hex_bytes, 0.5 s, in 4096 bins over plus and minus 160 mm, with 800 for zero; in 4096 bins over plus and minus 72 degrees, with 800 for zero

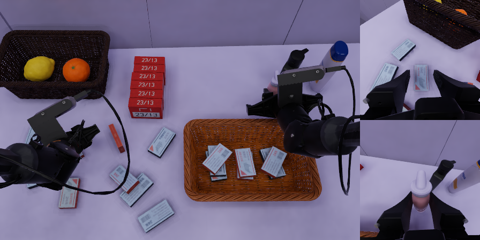R 233 592 395, 1 56 83, 99 -15 9, 35. L -277 638 280, -34 80 49, 81 -1 59, 58. Camera 685, 0 88 47, 100 0 0

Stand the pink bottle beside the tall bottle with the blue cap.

6E5D018497CF7F18EAC2C80080080080080080069E
